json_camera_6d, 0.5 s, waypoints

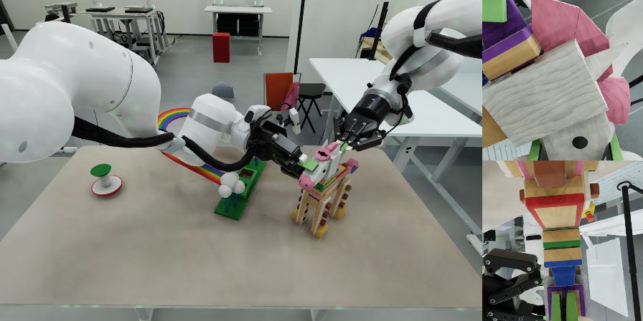R 234 -19 613, -64 75 -18, 69 46 -55, 6. L 153 27 557, 70 45 -56, -27 -55 -79, 42. Camera 584, 2 -79 -61
{"right": {"position": [0.234, -0.019, 0.613], "rotation": [0.335, 0.475, 0.814, 0.694, 0.459, -0.554], "gripper": 0.006}, "left": {"position": [0.153, 0.027, 0.557], "rotation": [0.663, -0.701, 0.263, -0.270, -0.552, -0.789], "gripper": 0.042}}

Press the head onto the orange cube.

{"right": {"position": [0.226, -0.014, 0.606], "rotation": [0.332, 0.479, 0.812, 0.700, 0.452, -0.553], "gripper": 0.000}, "left": {"position": [0.154, 0.024, 0.561], "rotation": [0.654, -0.712, 0.257, -0.277, -0.541, -0.794], "gripper": 0.002}}
